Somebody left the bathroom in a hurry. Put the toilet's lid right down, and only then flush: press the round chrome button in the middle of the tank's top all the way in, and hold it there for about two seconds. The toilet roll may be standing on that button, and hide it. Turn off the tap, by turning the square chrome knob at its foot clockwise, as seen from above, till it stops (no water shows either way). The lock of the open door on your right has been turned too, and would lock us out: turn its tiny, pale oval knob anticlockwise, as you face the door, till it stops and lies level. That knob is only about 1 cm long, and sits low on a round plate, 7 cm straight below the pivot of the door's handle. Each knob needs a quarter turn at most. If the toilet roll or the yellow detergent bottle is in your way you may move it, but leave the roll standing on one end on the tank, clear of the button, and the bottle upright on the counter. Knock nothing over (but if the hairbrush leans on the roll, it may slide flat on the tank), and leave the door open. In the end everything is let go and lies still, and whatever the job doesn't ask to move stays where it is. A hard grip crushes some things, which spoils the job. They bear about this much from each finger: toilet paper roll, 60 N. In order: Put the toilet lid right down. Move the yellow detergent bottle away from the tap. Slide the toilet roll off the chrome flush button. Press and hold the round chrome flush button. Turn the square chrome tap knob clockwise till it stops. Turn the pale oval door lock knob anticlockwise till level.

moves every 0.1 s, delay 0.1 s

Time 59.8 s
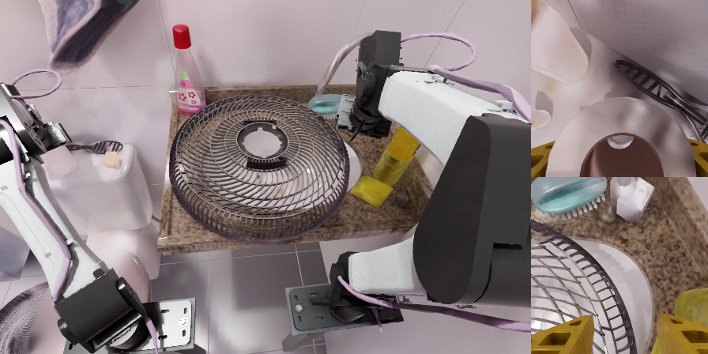C554 R558606363523579557595496469040 L349658384463582544576499566062

R495465526516498501500 L501501499
R496465526516499501500 L501501499
R497467524516499501500
R498475519513499501500
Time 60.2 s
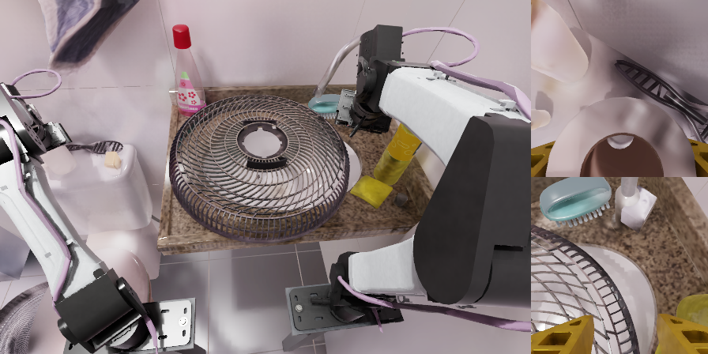C554 R558603365522577561595497469040 L349658384463582544576499566062

R499483513510499501500
R500487509507500500500
R500490506505500500500
R501493503503501500500
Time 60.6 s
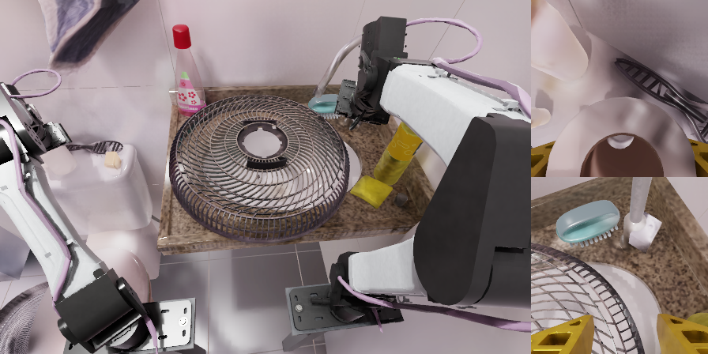C554 R557599369520572567595501470040 L350658384464583543576499566062

R501496500
hold
hold
R501502499
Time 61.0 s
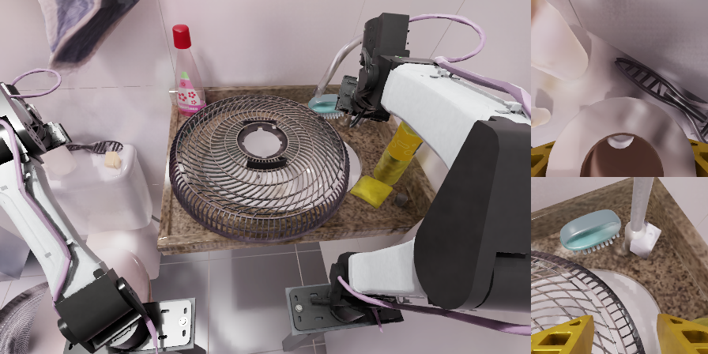C554 R557598370520570568595502470040 L350658384464583543576499566062

R501502499
R501502499
R501502499
hold
R501502499
hold
R501502499
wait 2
R502505502500500499500 L500496500
R504509504501501499500 L500492500
R507515508502501499500 L504485499
R508522512503502498500 L508478499500501500500
R510529513503502498500 L520478499501503500500
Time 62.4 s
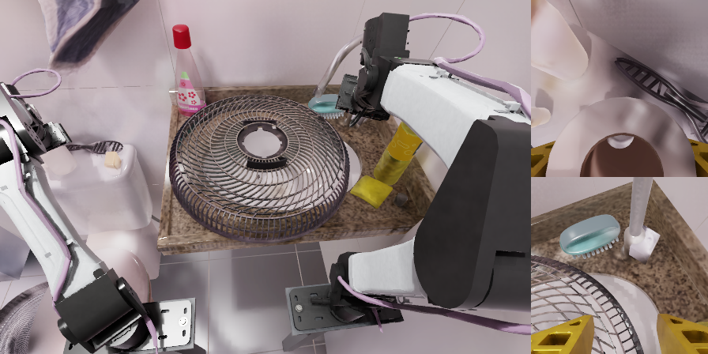C554 R558598371521568570595502469040 L350658384464583543576499566062

R512530513503503498500 L531477499501505501500
R513526514505503498500 L539477502502506501500
R513522515506503498500 L540477508504507502500
R512522515506502498500 L536476511505507503500
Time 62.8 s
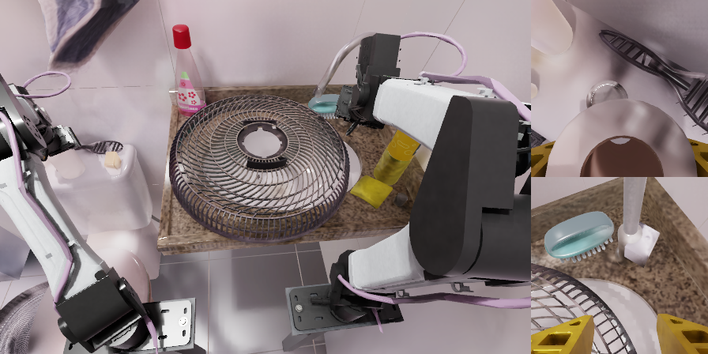C554 R560606374524567570594501466040 L359658381468586540578500563063

R512521514505502497500 L531476511507507504500
R510517511504502498500 L521474512508505504500
R509516509504502497500 L515478512508504504500
R508515507504501498500 L510482513508503504500
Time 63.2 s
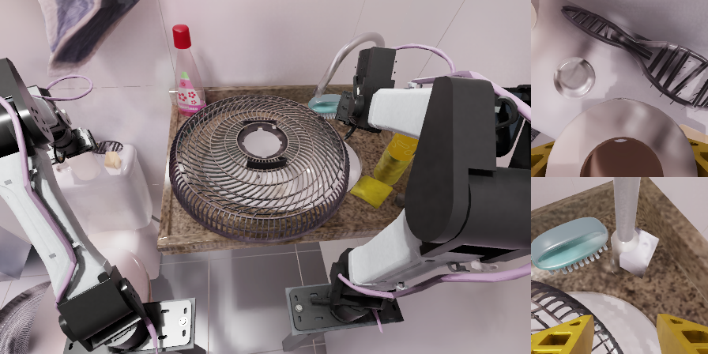C554 R563611378527564572593502464040 L370659381470587540581501558063

R507516505503501498500 L507483512508503503500
R507516503 L506487512507502503500
R506514503 L505490511507502502500
R506513502 L505493511507502502500
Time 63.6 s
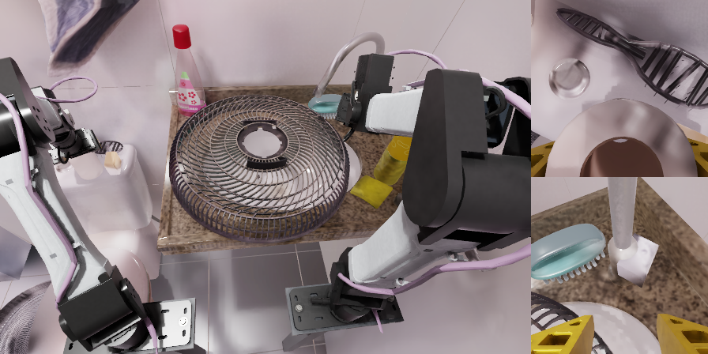C554 R564613381528561574593503463040 L371659381469585542582501557063

R504513500 L504493510506502502500
R503513499499500498500 L505496509506502501500
R503514499 L505499508505502501500
R503514498 L504499508505502501500
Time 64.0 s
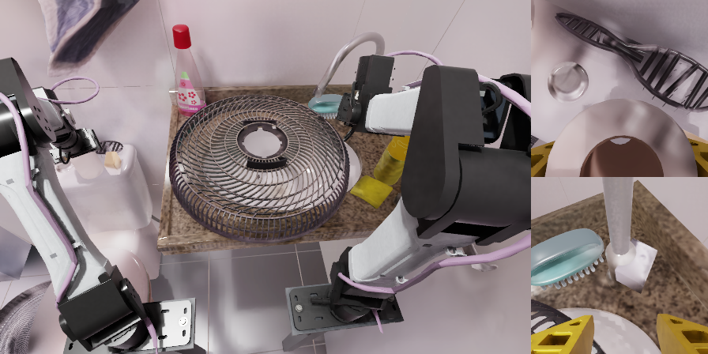C554 R565613382529560575592503462040 L372659382469584543582501557063

R502514497 L505500507504502500500
R502513496 L505502507504502500500
R502513496 L504502507504502500500
R502513496 L504502507504502500500
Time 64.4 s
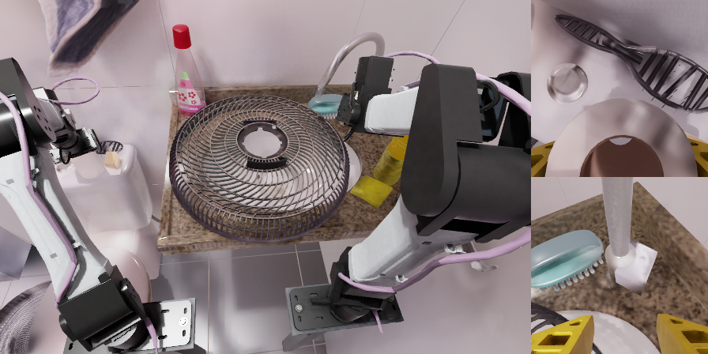C554 R565613382529559575592503462040 L372659382468584544582501557063

R502513496 L505502507504502500500
R502511496 L505502506504502500500
R501506498 L504502506504502500500
L504502506504502500500
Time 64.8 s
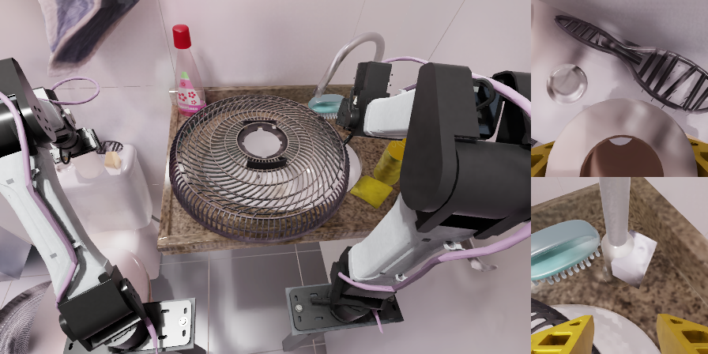C554 R566617381529561574593501462040 L372659382468584545582501557063

L505502505503502500500
L504502504
L504501503
L504501502
